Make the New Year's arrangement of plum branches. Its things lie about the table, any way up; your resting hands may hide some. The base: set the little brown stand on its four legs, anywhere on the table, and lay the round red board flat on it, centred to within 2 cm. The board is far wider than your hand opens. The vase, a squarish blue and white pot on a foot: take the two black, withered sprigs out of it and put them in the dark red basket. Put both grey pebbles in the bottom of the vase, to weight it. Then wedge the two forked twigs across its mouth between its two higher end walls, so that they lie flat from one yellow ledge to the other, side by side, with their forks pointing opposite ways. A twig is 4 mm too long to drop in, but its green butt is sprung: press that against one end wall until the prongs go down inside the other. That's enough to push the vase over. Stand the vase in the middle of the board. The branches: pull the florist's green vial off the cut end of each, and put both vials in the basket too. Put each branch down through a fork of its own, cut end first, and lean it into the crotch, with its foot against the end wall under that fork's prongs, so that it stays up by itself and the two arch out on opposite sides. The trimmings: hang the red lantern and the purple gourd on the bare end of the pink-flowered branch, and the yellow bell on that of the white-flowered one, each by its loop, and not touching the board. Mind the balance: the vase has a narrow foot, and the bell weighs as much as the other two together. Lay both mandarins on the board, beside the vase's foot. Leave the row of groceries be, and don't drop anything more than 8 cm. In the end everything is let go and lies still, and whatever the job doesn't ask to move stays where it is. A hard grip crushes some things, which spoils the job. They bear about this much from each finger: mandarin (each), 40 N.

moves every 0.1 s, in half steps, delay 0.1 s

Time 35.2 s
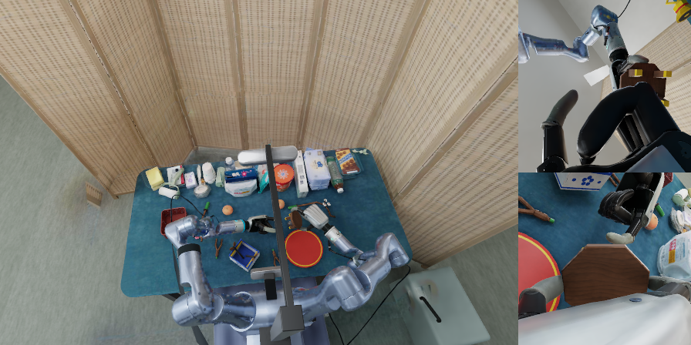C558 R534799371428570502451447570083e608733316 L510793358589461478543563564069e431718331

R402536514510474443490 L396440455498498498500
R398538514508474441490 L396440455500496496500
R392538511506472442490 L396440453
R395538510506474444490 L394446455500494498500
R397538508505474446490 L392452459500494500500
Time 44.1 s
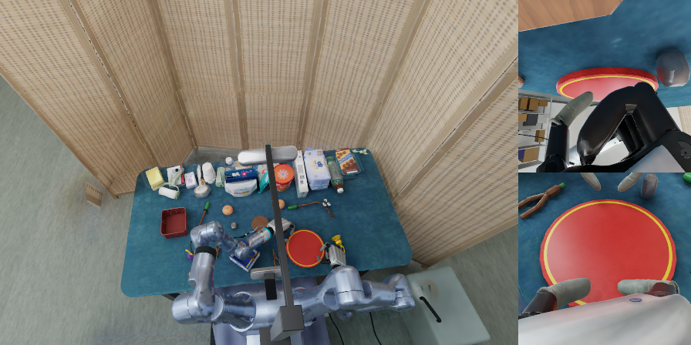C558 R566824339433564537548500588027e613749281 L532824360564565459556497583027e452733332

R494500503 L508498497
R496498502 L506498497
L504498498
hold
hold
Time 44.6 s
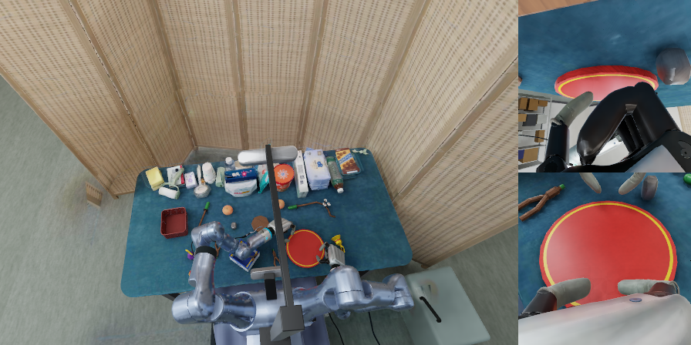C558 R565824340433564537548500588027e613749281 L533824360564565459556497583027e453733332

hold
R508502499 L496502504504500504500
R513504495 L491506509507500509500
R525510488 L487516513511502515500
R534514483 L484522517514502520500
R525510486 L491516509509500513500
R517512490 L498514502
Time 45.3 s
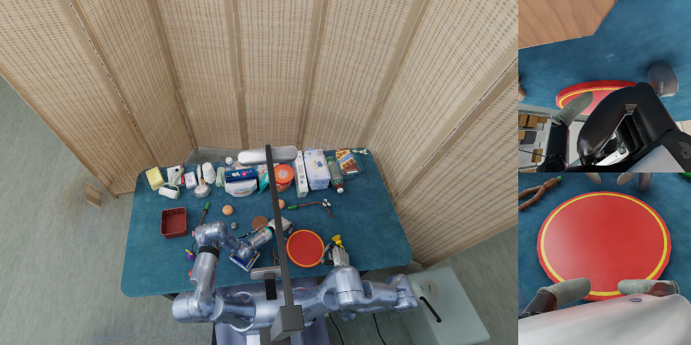C558 R571825338433564538549499587027e614747280 L530827363556575465557496582027e456732332

R515516489502500500500 L498516500502500502500
R519518488 L498518502
R507516493 L500514500
R500516496 L500512498
R496516498 L500512496
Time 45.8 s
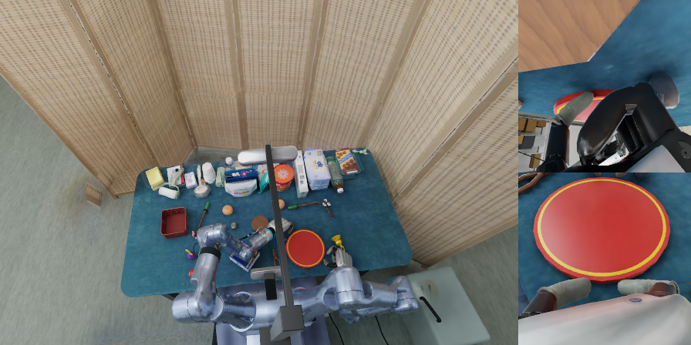C558 R574829337433564538549498587027e614747279 L530831363555576466557496582026e458734332

R498510498 L500508498
R496510500 L500506500
R496512502 L500506500
R496510500 L498504498
R498506500 L498502498
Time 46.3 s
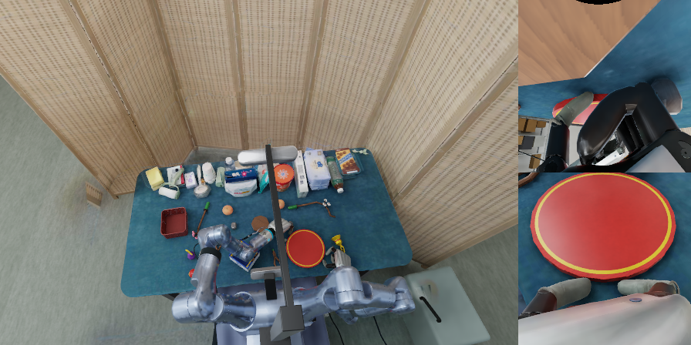C558 R574832337433564538549498587027e613749279 L530832363555576466557496582026e458736331

hold
hold
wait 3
R494502501 L502502496
R494502501 L502502496
hold
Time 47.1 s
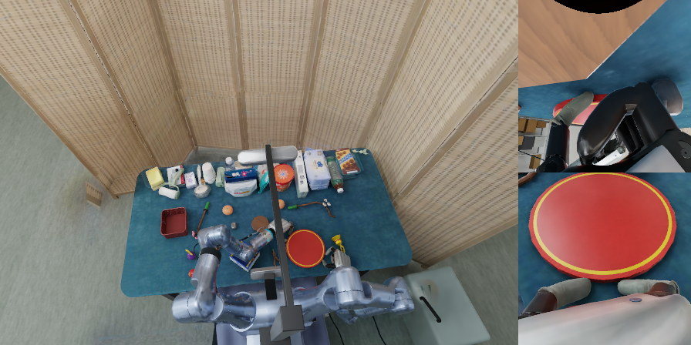C558 R573832337433564539549498587027e612749279 L530832363555576466557496582026e458736331

hold
R485502507 L515502489
R483502508 L517502488
R483502506 L518502484
R477502508e495508506 L516502481
R471502509e493508505 L516502481
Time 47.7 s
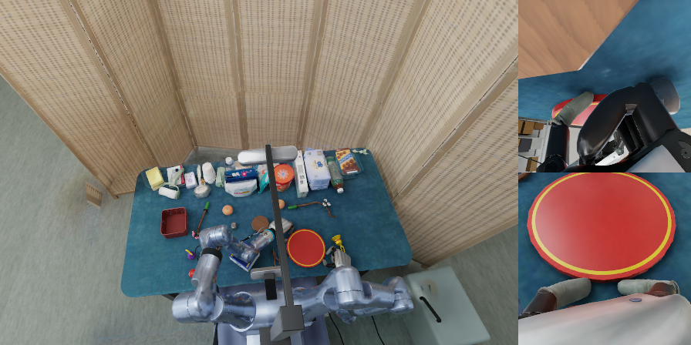C558 R575832337436566540550497586027e612750279 L532832363555577467556495583026e460736331

R471502509 L514502483
R461504510499494506500e491510507 L514502483
R455504510499494508500e491510505 L514502483
R457502510499494508500 L514502483
R442506512499492512500e489514509 L512502485
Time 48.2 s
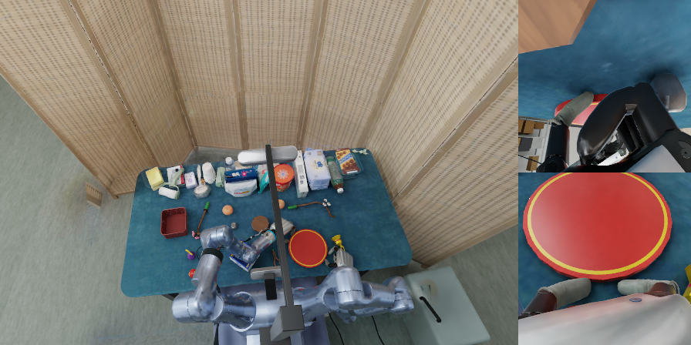C558 R577832338438567541552496585027e612750279 L533832362555577467556495583026e461736330

R449502509499492510500 L514502483
R430506513499490514500e487516507 L511502487
R429500511501488514500e492512501 L514498483
R422496512500488516500e491512505 L516494481
R433484509501488514500 L516482483
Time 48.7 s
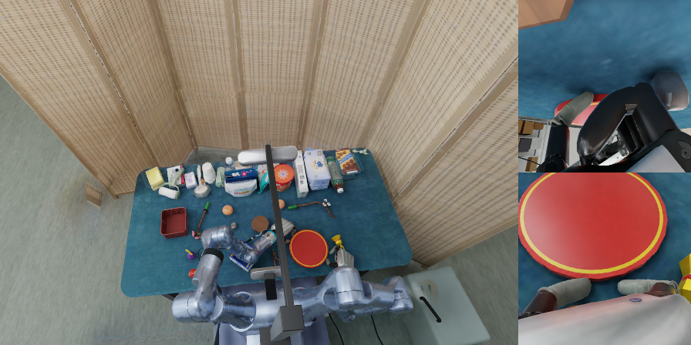C558 R582831337443570543555494583027e612750280 L535831360555576466556496582026e461736331

R394478517500482522500e495506510 L513474489
R425470509500488516500e502496498 L517468490
R402462510498484520500 L531458473498506498500e509468509
R443468510501492512500 L521464488
R499488506 L508484499
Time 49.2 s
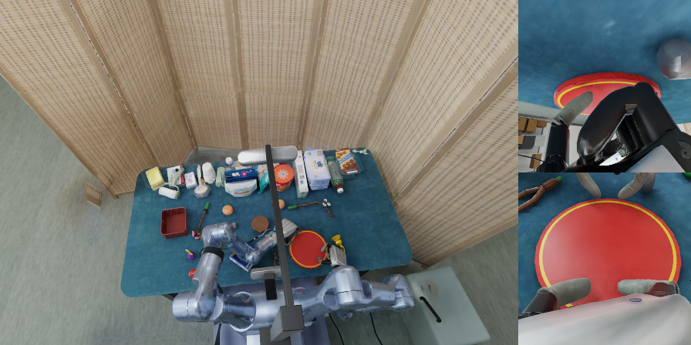C558 R568825339433565537548499587027e613749281 L537826358554576465557496582026e462732332

R498492504 L506490501
R498496504 L506494501
R496498504 L506496501
R495498506 L508496499
R498498504 L508498499
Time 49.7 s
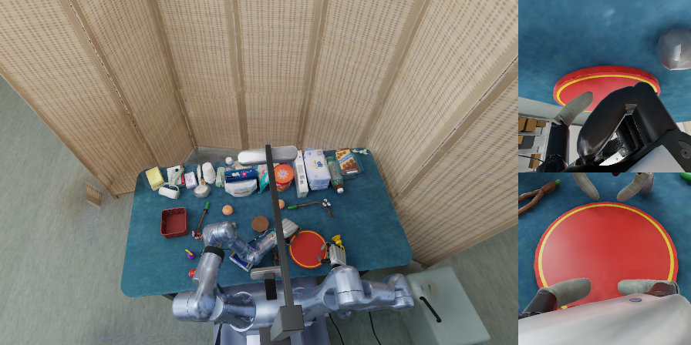C558 R567825340434565538549499587027e612749282 L538825357555577466557496582026e463731332

L504498500
hold
L502498502
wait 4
R506502497498498496500 L493500505502500502500
R515502495497496494500 L489504511504500504500
R533506491492494483500 L476510522505500509500
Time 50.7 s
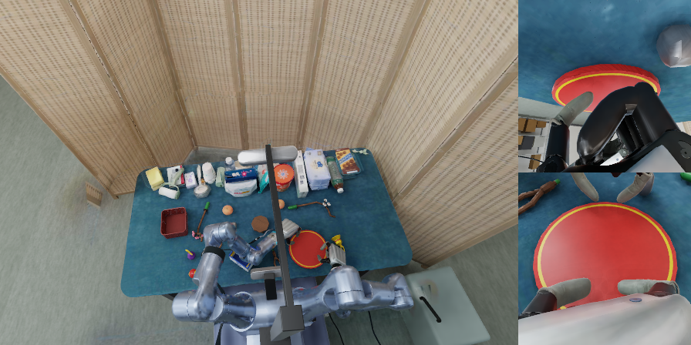C558 R568824340435566537548499588027e613748282 L538825358554577466557496582026e464731332

R542510486488490477500 L469514527507500511500
R527504491493494485500 L478510520505498509500
R523508490493496487500 L489514509
R525512490491494487500 L496518504502500502500
R527510493493494487500 L494520501
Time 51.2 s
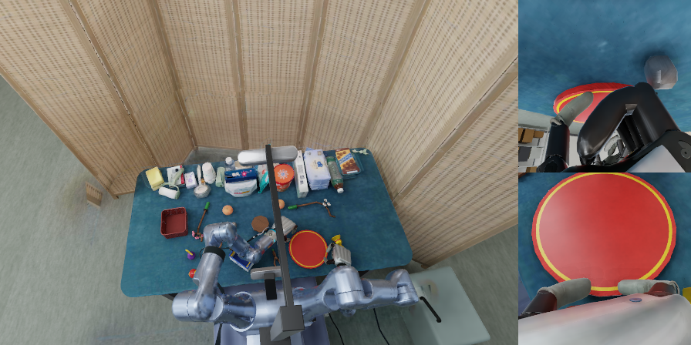C558 R576827338444578527542498591027e615745284 L534828362550582470557496582026e464731332

R515512495495496491500 L496518500
R506516497 L498514498
R502516496498498498500 L500512496
R500512498 L500508496
R498512500 L500506498
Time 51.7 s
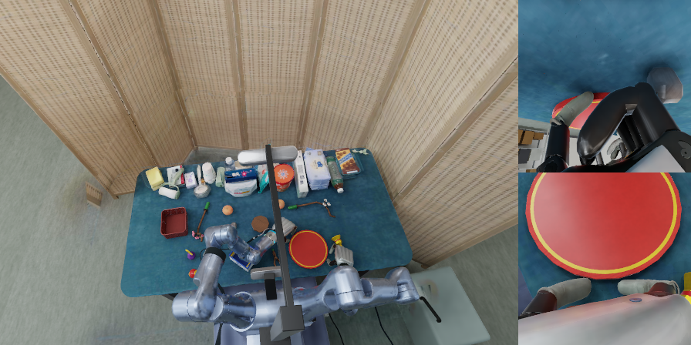C558 R578830337447581525540499591027e615744286 L534831362549582470557496582026e464734331

R496514500 L500506498
R496510500 L498506498
R498506500 L498504496
R498506500 L498504498
R498504500
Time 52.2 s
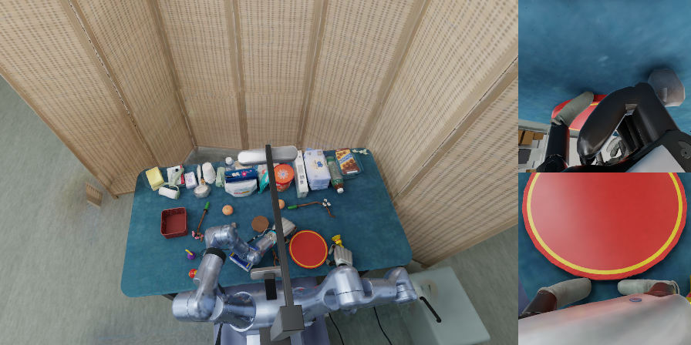C558 R578832337447582524540499592027e614745286 L534832362549582470557496582026e464735330

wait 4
R500502500
R500504500 L500502498
L500504498
R500504500 L500504500
R500504498 L500506498
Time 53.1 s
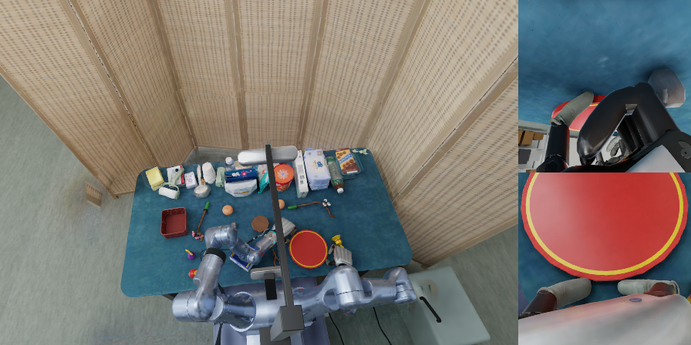C558 R578832338447581525540499591027e614746286 L534832362549582470557495582026e464735330

R500504498 L498506496
R500500500 L500500500
L500500500
L498500498
hold
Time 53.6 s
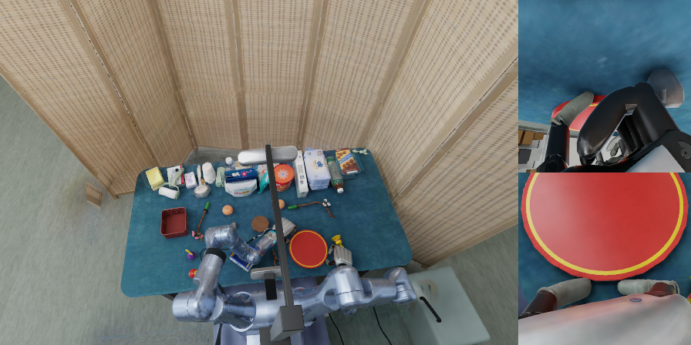C558 R578832338447581524540499592027e614746286 L534832362549582470557496582026e465735330

hold
L500498500
R498500502 L502498498
R496500504 L504498496
R492500503 L509498495
R490500503 L511498495
R489500505 L513498493
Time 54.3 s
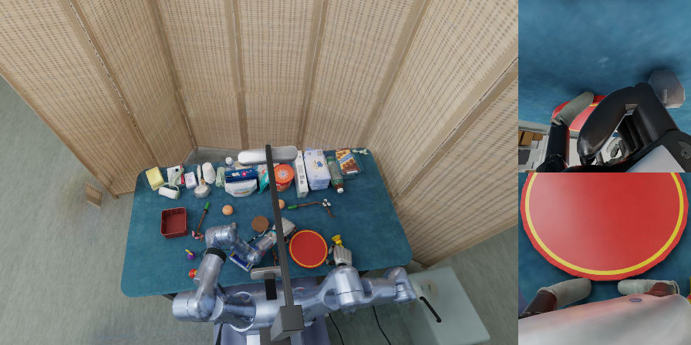C558 R578832338448582524541499591027e614746286 L534832362549582471556496583026e465734330

R489500505 L513498491
R487498505 L515498489
R487500505 L515498489
R487500505 L515498487
R487500505 L516498485
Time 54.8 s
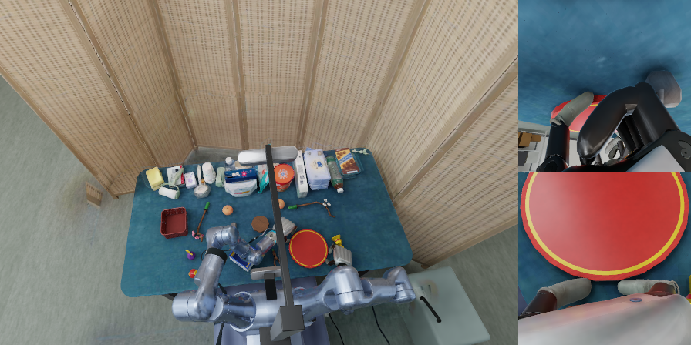C558 R578832338449582524541499591027e614746286 L534832363548583471556496583026e466735330

R488500503 L516498485
R488500503 L516500485
R488500503 L516500485
R488500503 L516498485
R488500503 L516498483
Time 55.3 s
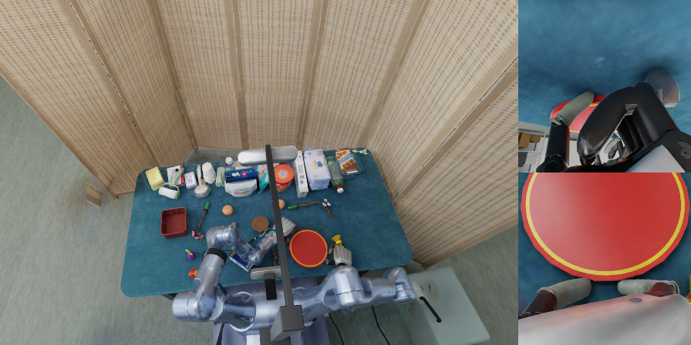C558 R578832338449582524541499591027e614746286 L534832363549583472555496583026e466735330

R488500503 L516498483
R488500503 L514500483
R488500503 L514500483
R488500503 L514498483
R488500503 L514498483
R488500503 L514500483
R488498503 L514500483
R488496503 L516500483
R487494505 L516500483
R487492505 L516500483
R485492507 L516498483
R483490508 L516496483
R481486508504498504500 L516494483
R481484510506498505500 L516490483
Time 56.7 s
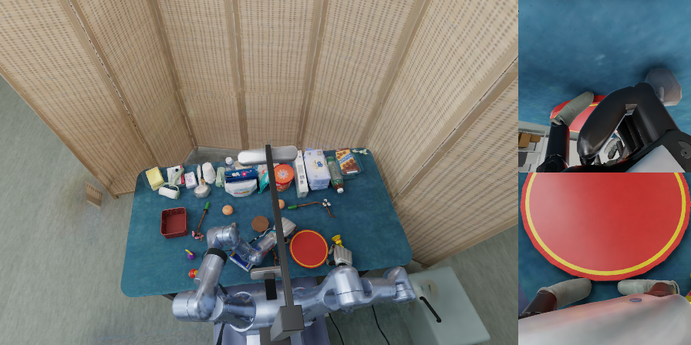C558 R578832338450583523541500591027e614746287 L535832363548583472555496583026e466734330

R481482510506498505500 L516488483
R479480510504496504500 L516488483
R479480510503496506500 L518488484
R479482510503498506500 L518488484
R477486510505498507500 L516492483
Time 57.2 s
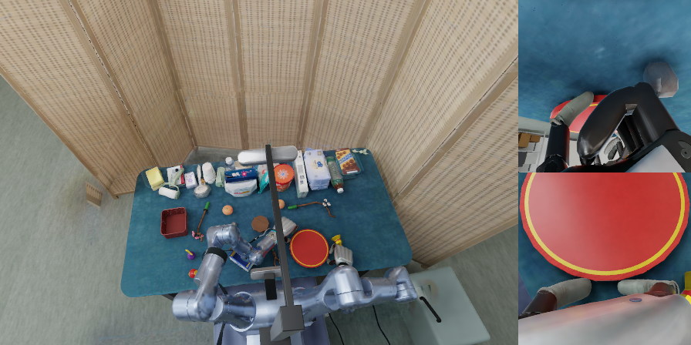C558 R578829338450583523542500591026e615745287 L535829363548583472555496583026e466733331

R479488510505496507500 L516494483
R479490510506496505500 L516496483
R477490510504496504500 L516498483
R477492510503496506500 L516498483
R477492510503498506500 L516498483
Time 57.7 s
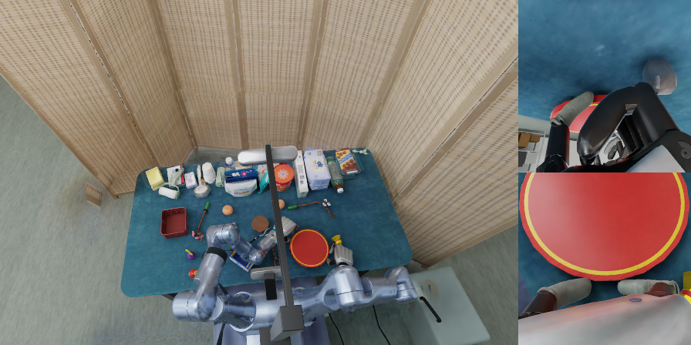C558 R578829338450583524542499591026e615745287 L535829363548583472555496583026e466732331

R477492510504496504500 L516498483
R477490510503496506500 L516498483
R477490510505496507500 L516498483
R477492510505496507500 L516498483
R477492510503496506500 L516498483
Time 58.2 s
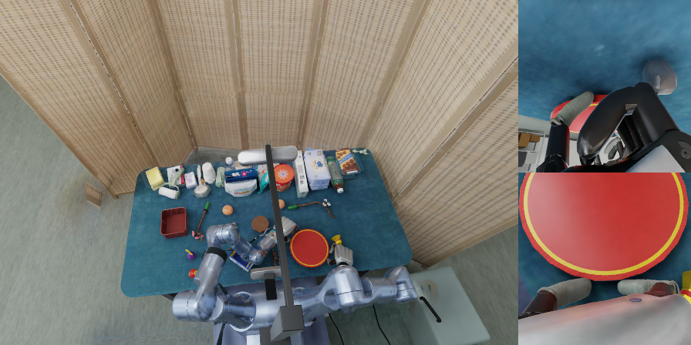C558 R579829338450583524542499591026e615745287 L535829363548583472555496583026e466732331

R477492508503496506500 L516498483
R477492508503496506500 L516498483
R477490508503496506500 L516496483498504496500
R477488508503496506500 L516494483498506496500
R475486510504494504500 L516494481498508498500
R475486510504494504500 L516494481496508498500
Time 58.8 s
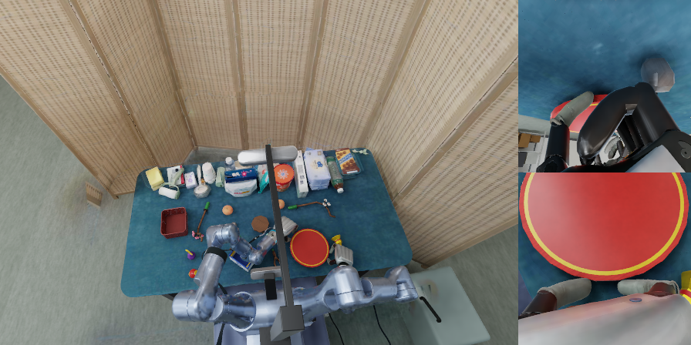C558 R578829338450583523541499591026e615744287 L535828363549583472556495583026e466732331

R475484510503494506500 L516494480496508498500
R477484510503494506500 L516494480496508498500
R475486510505494507500 L516494480496508498500
R475486508505494507500 L516494480498508498500
R475488510503494506500 L516496480498508498500
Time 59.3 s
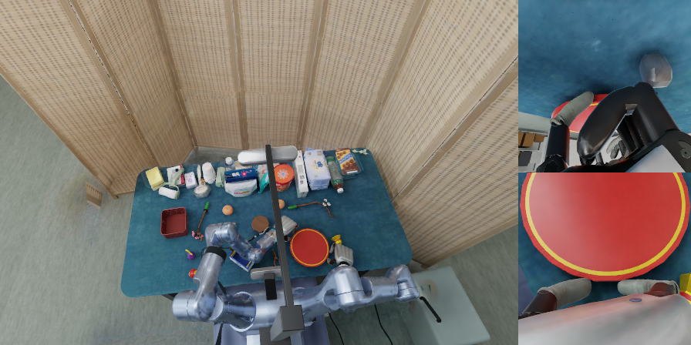C558 R578828338450583523540499592026e616743287 L535827363548583471558495581026e465731331

R475488510503494506500 L518496482498506498500
R473490509503494506500 L516498481496504498500
R473492509503496506500 L516498481496504498500
R473492509503496506500 L516498481496504498500
R473490509505496507500 L516496481496504498500
